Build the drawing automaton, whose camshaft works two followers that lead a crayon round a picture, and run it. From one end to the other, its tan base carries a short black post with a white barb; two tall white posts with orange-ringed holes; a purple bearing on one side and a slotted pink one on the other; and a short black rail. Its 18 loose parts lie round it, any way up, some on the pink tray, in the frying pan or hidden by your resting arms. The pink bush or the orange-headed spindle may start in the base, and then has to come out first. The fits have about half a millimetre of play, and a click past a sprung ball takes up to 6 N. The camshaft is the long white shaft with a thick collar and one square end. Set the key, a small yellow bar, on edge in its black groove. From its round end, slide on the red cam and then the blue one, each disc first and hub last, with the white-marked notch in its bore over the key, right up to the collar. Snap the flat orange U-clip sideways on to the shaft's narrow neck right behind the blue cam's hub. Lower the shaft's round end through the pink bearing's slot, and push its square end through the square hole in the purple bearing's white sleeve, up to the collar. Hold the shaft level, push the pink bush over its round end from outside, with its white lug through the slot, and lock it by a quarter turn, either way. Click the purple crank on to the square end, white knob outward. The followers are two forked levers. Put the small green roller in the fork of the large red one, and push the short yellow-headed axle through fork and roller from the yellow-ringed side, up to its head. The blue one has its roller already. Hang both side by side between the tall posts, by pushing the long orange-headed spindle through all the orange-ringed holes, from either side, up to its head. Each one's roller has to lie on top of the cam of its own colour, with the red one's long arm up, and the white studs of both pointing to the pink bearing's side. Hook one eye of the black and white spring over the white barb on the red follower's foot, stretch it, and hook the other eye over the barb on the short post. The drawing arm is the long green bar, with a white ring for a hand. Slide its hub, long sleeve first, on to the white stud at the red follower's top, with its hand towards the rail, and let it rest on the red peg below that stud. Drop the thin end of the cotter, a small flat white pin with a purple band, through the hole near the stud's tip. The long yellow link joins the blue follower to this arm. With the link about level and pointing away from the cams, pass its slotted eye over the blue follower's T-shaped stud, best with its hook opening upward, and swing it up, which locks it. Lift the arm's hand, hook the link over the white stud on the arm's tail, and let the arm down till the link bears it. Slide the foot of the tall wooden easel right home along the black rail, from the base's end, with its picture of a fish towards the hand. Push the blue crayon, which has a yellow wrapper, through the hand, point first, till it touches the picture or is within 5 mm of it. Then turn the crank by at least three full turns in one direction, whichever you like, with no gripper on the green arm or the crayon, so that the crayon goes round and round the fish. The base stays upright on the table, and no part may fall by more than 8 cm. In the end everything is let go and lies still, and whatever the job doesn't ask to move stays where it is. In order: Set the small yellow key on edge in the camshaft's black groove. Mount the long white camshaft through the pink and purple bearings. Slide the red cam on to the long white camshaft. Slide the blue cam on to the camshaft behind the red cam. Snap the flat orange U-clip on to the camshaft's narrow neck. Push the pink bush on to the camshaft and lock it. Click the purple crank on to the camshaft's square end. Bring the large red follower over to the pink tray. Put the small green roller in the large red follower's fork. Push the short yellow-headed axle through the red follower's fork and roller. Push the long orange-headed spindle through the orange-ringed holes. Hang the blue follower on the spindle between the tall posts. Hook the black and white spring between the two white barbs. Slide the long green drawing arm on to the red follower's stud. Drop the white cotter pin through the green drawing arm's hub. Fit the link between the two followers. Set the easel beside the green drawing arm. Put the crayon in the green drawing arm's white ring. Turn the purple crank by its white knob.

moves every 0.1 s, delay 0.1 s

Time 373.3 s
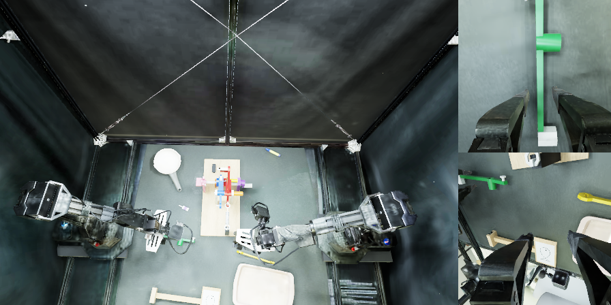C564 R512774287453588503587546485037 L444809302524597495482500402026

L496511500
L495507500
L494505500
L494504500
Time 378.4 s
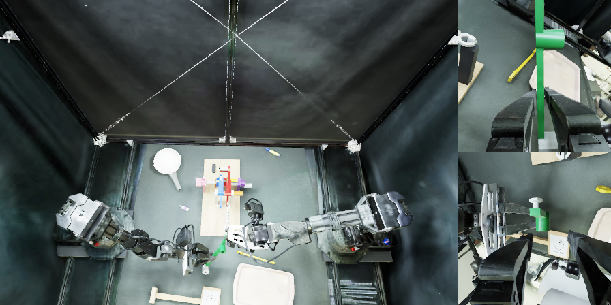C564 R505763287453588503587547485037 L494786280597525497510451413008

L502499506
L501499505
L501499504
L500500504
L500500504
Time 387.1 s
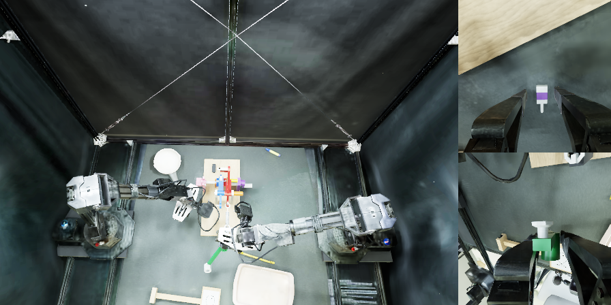C564 R498776288454589502588545485020 L462812331502600500458500409031

L494505501
L494504501
L494503501
L493503500
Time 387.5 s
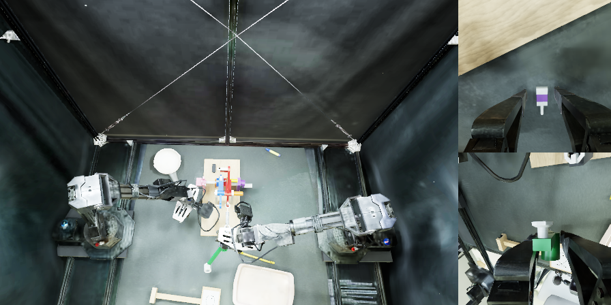C564 R498776288454589502588545485020 L462813331501600500458500409031

L495502501
L497501501
L497501501
L497501501
L498501501
L498501501
L498501501
L497501500
L498501501
L498501501
L497501501
L498501501
L498501501
L499500501500500500468
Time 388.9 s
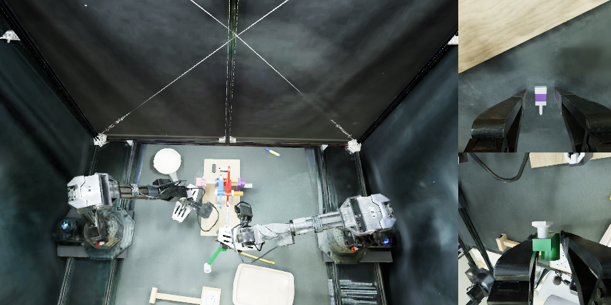C564 R498776288454589502588545485020 L462813331501600499458500409031

L500500500500500500468
L501488500500500500482
L502476499500500500488
L503466499500500499488
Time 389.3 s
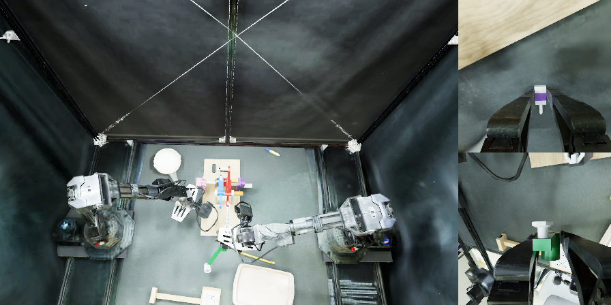C564 R498776288454589502588545485020 L460812331499600499458499409013

L507461501501500497488
L509471500501500497490
L509482501501500497490
L508489500501500497490
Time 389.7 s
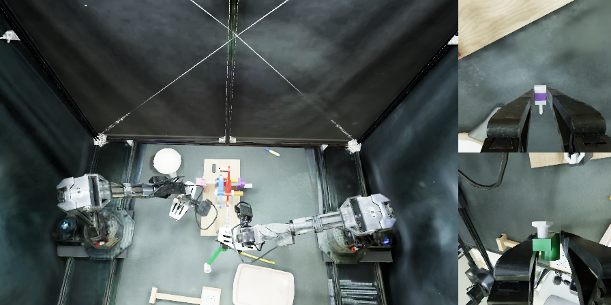C564 R498776288454589502588545485020 L459804331498600499458498409013

L508491500501501497490
L509491501501501496490
L508491500501500497490
L507494500
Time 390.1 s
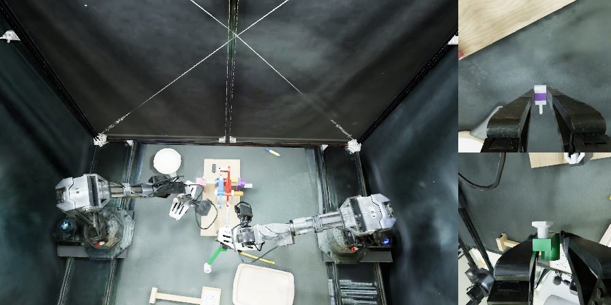C564 R498776288454589502588545485020 L460803331499600499458499409013

L504497500
L503498499
L501499499
hold
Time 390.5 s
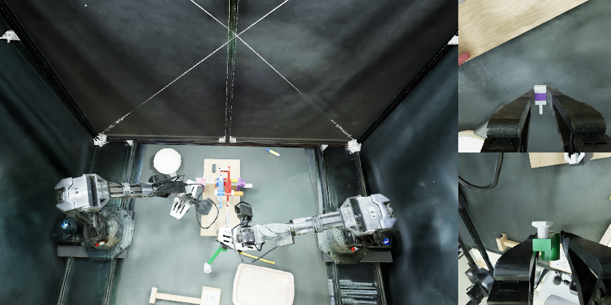C564 R498776288454589502588545485020 L461802331501600500458500409013

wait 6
L514493503502491484490
L529484506504482469490
R490482511508490501490 L533474509503477459490
R479463522516480501490 L529469510501476458490
R473448533522474502490 L523461513499475457490
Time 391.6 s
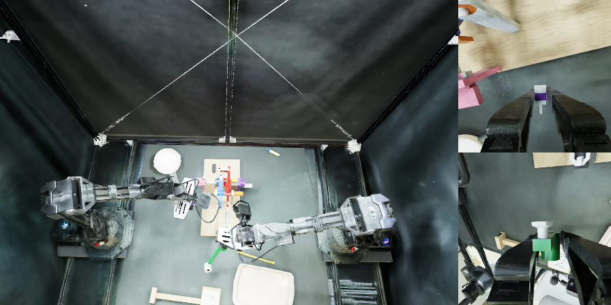C564 R497772289454589503589546495020 L472794333537593507480515403013

R473443537524473501490 L518456515498476456490
R478442540525474500490 L508450516497477456490
R482441541525475499490 L501447516496479456490
R487448544526475498490 L491444516494481456490
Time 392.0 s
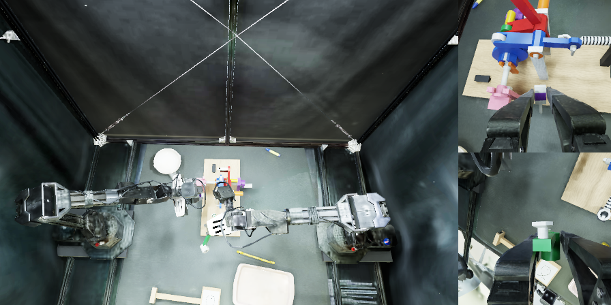C564 R489753302451586513583541538020 L480776336577561521517512402013

R490456547526475496490 L484443516494483456490
R491469551528475495490 L473442513496486457490
R492480553529475494490 L465442512496487456490
R491496555530475492490 L474466509497492472490
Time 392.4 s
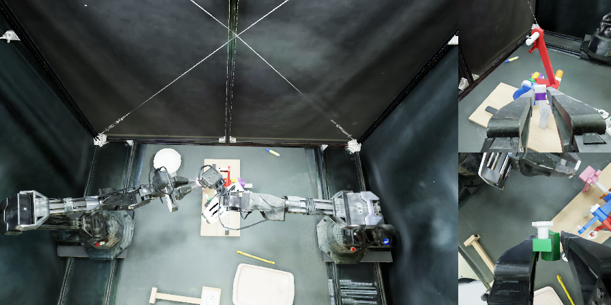C564 R487740317451583524565517574020 L475752340593513535537487408013

R490507556531475491490 L486490507499496489490
R490519557531474489490 L495508504
R492528558532473487490 L498511504500498503490
R495534555531473485490 L498511504500498503490
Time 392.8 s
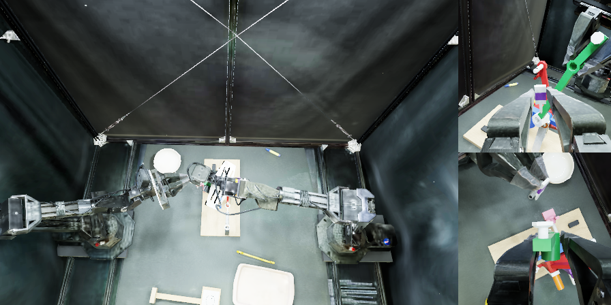C564 R484742336450578539535477591020 L470744342592496539537477410013

R497535552531473483490 L500512502501499503490
R498525533519483489490 L500509502
R499514516508493495490 L500507501
R499505504 L500504501
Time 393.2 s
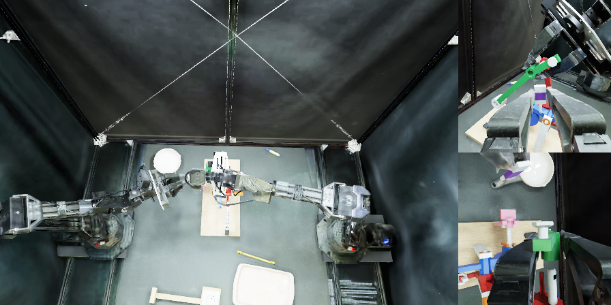C564 R484752352451573548503447585020 L470746342592497540538478410013

R498503500
R498503500
R499503500
R499502500
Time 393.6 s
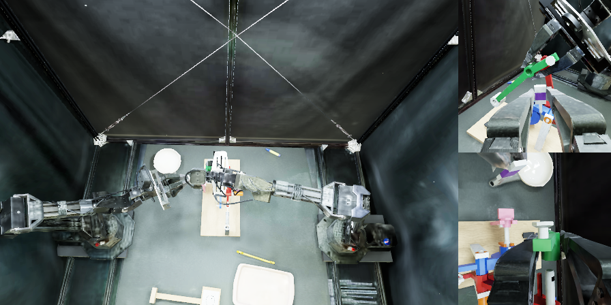C564 R484752352451573548503446584020 L470746342592498540539478410013

hold
hold
hold
hold
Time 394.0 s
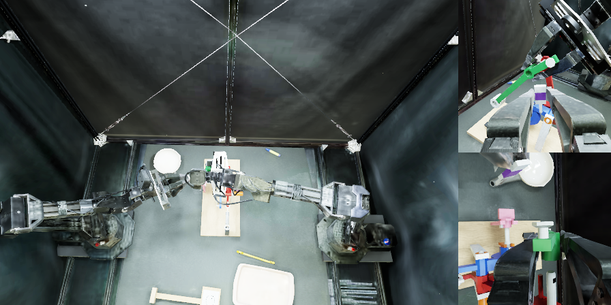C564 R484753352451573548502446584020 L470746342592498540539478410013

hold
R505499500
R509499500
R510497499
R509490500
R506489501500501503490
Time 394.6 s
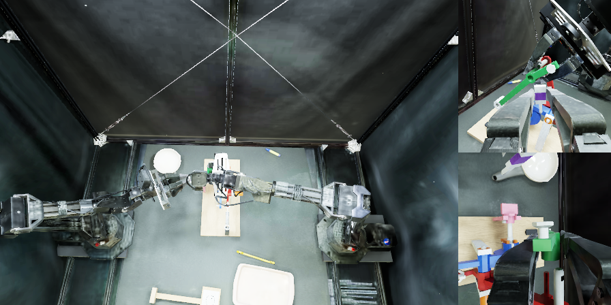C564 R486756352452574547501446584020 L470746342592498540539478410013

R504489501
R503488501501501503490
R503489501
R503489502
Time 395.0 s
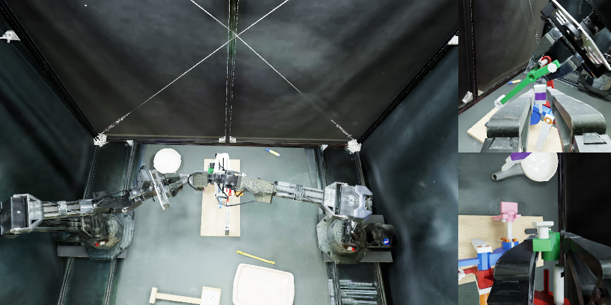C564 R486755352452574548501446584020 L470746342592498540539478410013

R502492500
R501496501
R500498501
hold
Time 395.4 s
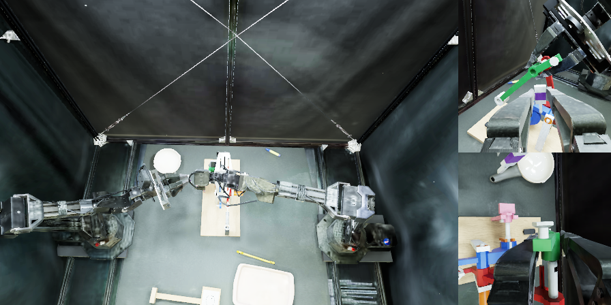C564 R487753352451573548503446584020 L470746342592498540539478410013

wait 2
R501499501
hold
R501501500
R502499500499500500490
R503501500
R505500501
R505500500
R505501499
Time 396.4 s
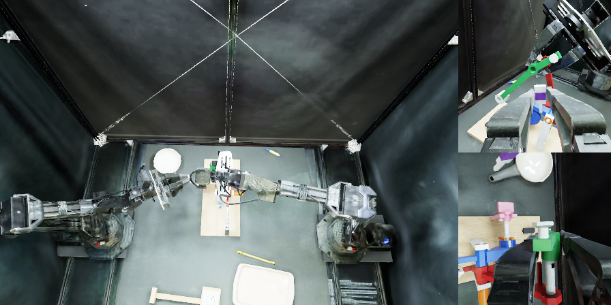C564 R488752352451573548503446584020 L470746342592498540539478410013

R505501499
R506501500
R504500500
R502499500
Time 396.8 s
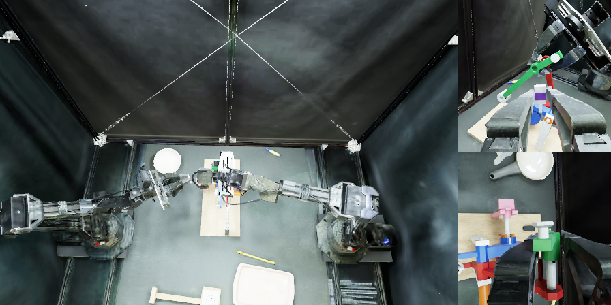C564 R490753352451573548503447584020 L470747342592498540539478410013

hold
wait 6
R504500500
R508501500
R511501500
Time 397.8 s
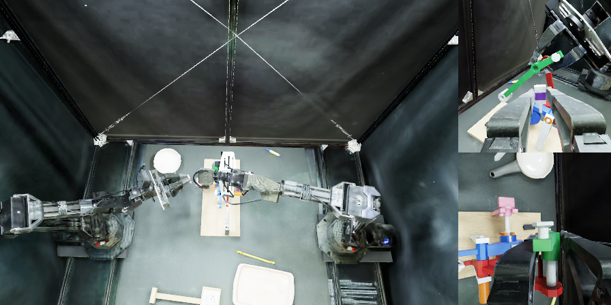C564 R491753352451573548503447585020 L470747342592498540539478410013

R511501500
R511501500
R511501501
R509501501
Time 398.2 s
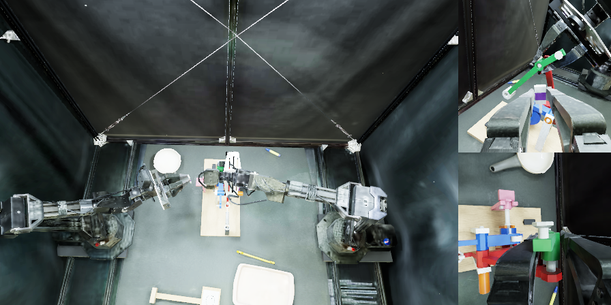C564 R495753352451573548503447585020 L470747342592498540539478410013

R507501501
R505501501
R505500501
R503501501
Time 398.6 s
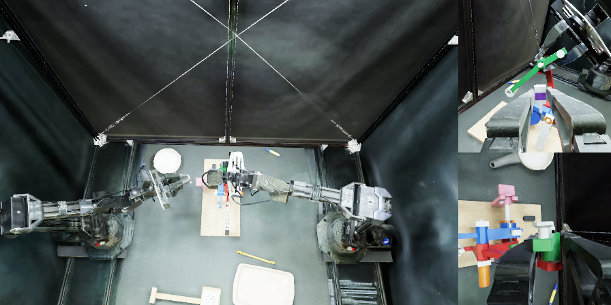C564 R497753352451573548503447585020 L470747342592498540539478410013

R502501501
R501500502
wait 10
R500501501497500499490
R499502499494500499490
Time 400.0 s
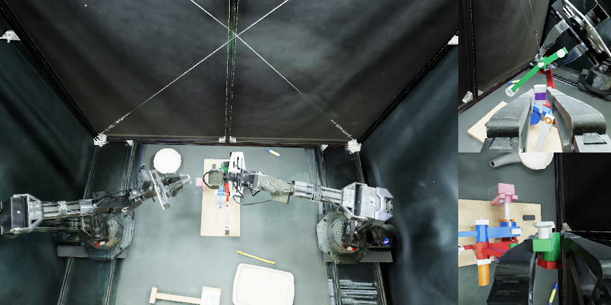C564 R498753352451573547503447585020 L470747342592498540539478410013

R499501498490500500490
R498501499489501500490
R499501501492501500490
R499503502496501499490
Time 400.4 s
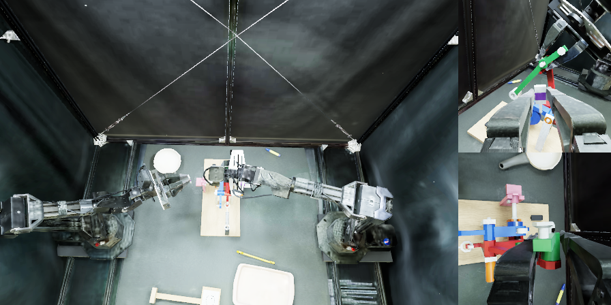C564 R498752351450577540502455589020 L470747342592498540539478410013

R498502501
R498502501
R498501501
R498501501
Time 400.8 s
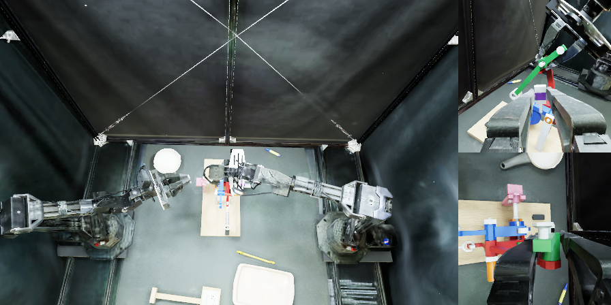C564 R498752351450578539503457590020 L470747342592498540539478410013

R498502501
R498501501
R498499500
hold
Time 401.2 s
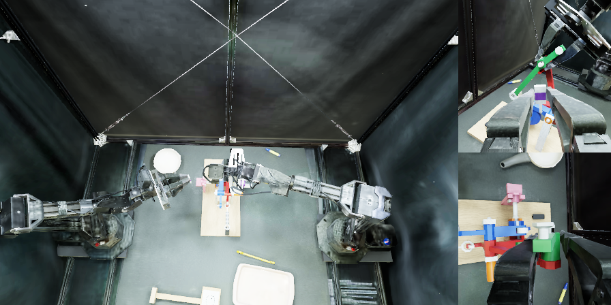C564 R498753351451578539503457590020 L470747342592498540539478410013

R498501499
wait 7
R500502499
hold
L517479505503506495490
L535458511505512489490
L543453518507517490490
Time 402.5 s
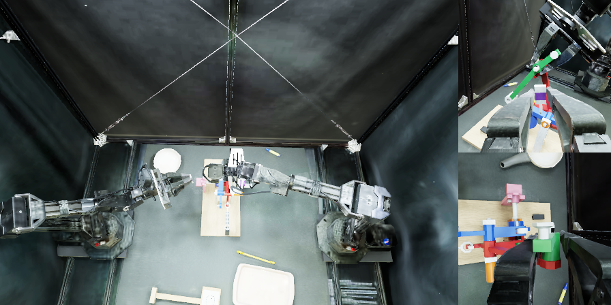C564 R498753352451578539503457590020 L473743343593494536534478409013

L543461517507521493490
L536482519505522502490
L529498520503522508490
L521509519502517510490
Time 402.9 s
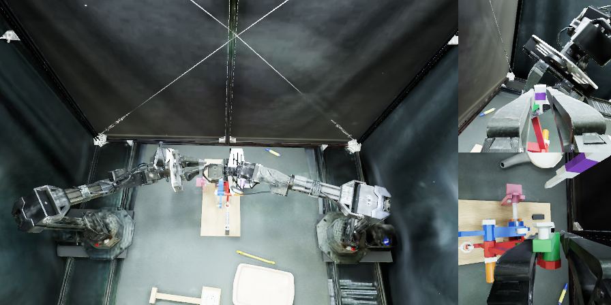C564 R498753352451578539503457590020 L488733349599488512510478403013

L516512517501514510490
L513510510500509507490
L509505508500504504490
L505499504
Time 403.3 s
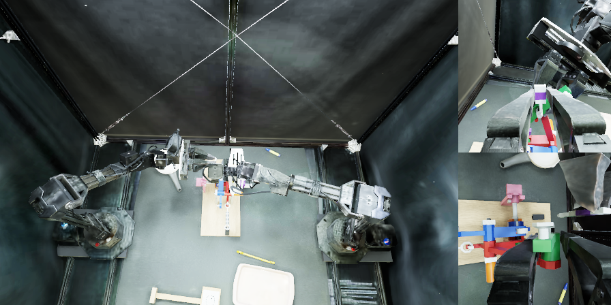C564 R498753352451578539503457590020 L494738354600499497497479402013

L502496502
L500495501
L499494502
L499494502
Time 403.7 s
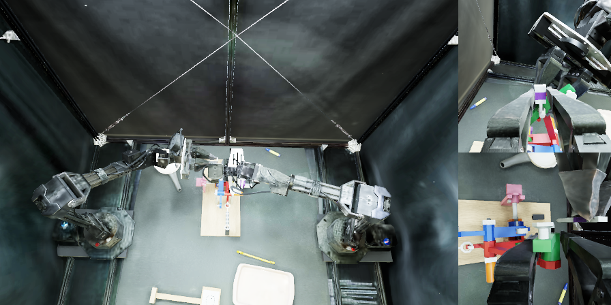C564 R498753352451578539503457590020 L495739355600501496496479402013

L499493501
L500494501
L499495500
L499496500
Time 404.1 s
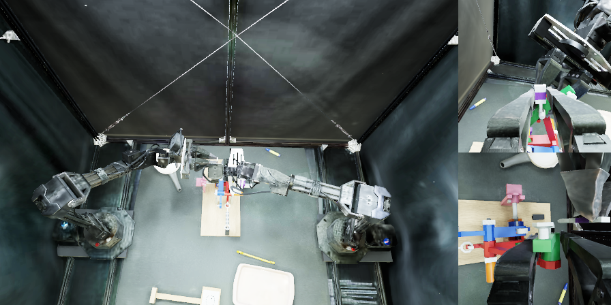C564 R498753352451578539503457590020 L495738355600500496496478402013

L499497500
L499498500
hold
hold
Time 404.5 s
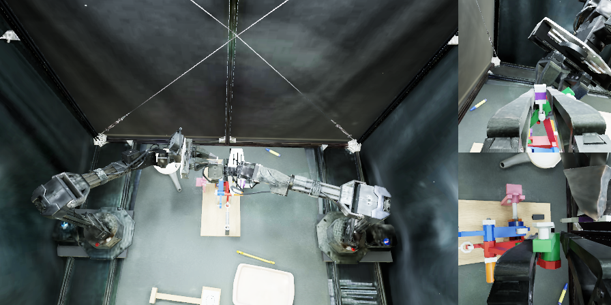C564 R498753352451578539503457590020 L495737355600500496496479402013

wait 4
L502503499
L505504498
L506507498
L507508496
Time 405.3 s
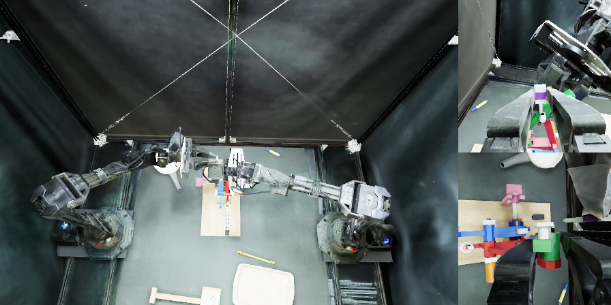C564 R498753352451578539503457590020 L495737356600499497497478402013

L507508495
L506508495
L505507496
L504507496
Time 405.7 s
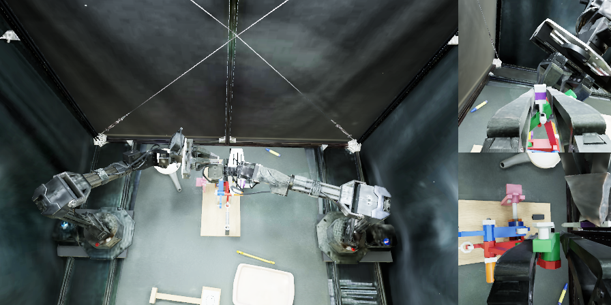C564 R498753352451578539503457590020 L496738355600499498497478402013

L503506497
L503506497
L504506496
L503505496
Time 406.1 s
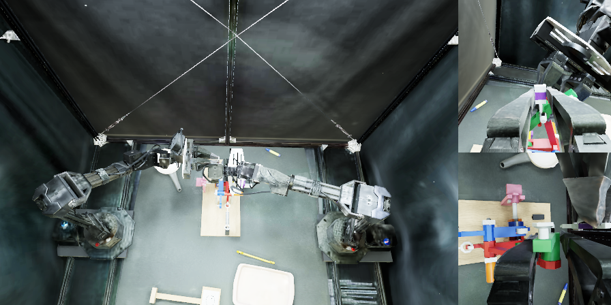C564 R498753352451578539503457590020 L496738355600499497497478402013

L502502498
hold
hold
hold
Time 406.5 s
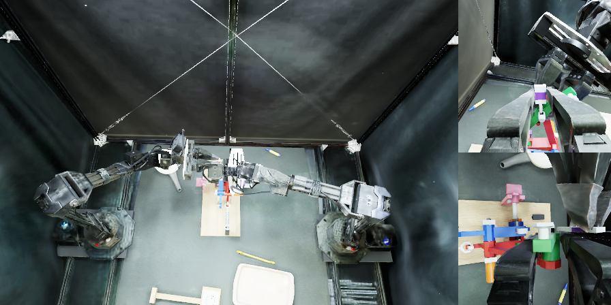C564 R498753352451578539503457590020 L497739354600500497497478402013

hold
hold
L500500499
L501500498
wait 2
L500501501
L500503500
L500503500
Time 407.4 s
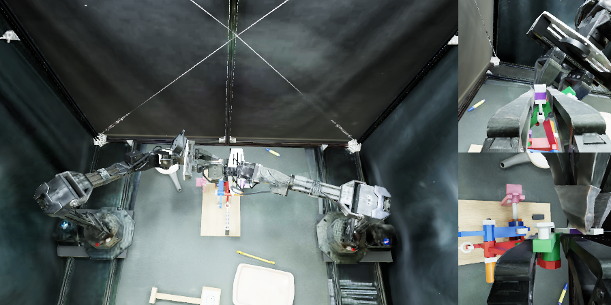C564 R498753352451578539503457590020 L497739354600500496496479402013

L500503499
L499506498
L499506497
L499505497
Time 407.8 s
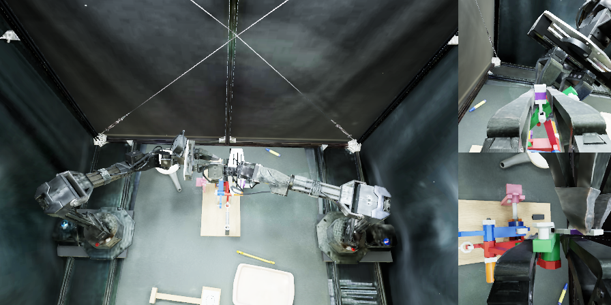C564 R498753352451578539503457590020 L497740354600499497497479402013

L499505498
L499503499
L499503499
L499503498
L499503499
L499501498
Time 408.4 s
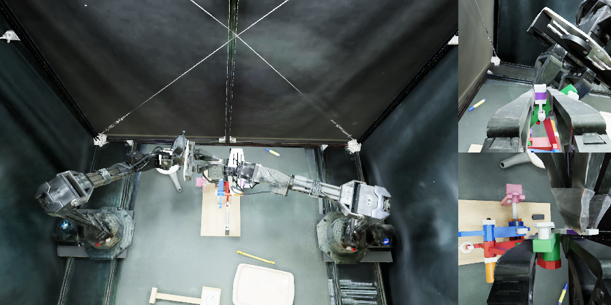C564 R498753352451578539503457590020 L497740354600499497497479402013

hold
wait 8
L500501499
L500502499
L500504500
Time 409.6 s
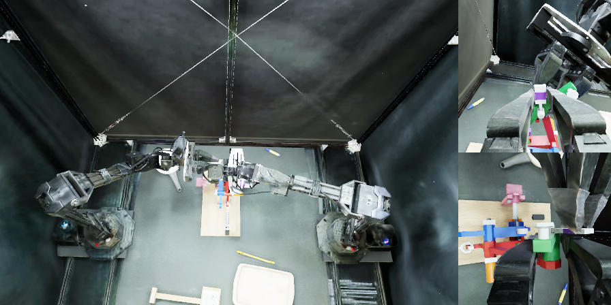C564 R498753352451578539503457590020 L497741354600500497497478402013

L501505499
L501507499
L501508499
L501507499
